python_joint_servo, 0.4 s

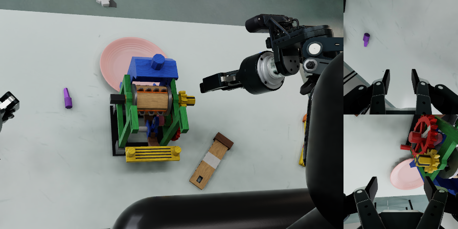R joints 113 -36 -32 99 -20 22 -28, 393 -142 204, 32 25 -91, -20 96 20, 72. L joints -27 59 -40 -104 34 -5 44, 367 301 104, 45 -17 -88, -55 72 -42, 41. Camera 3 203 857, 42 -30 -85, -15 -95 27
right.servo_j([1.977, -0.635, -0.560, 1.736, -0.357, 0.380, -0.483])
right.gripper.move(0.072)
left.servo_j([-0.477, 1.023, -0.691, -1.813, 0.599, -0.094, 0.773])
left.gripper.move(0.041)

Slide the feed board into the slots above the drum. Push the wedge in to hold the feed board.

right.servo_j([1.959, -0.598, -0.658, 1.675, -0.186, 0.331, -0.497])
left.servo_j([-0.926, 0.846, -0.251, -1.611, 0.442, -0.163, 0.775])
left.gripper.move(0.042)
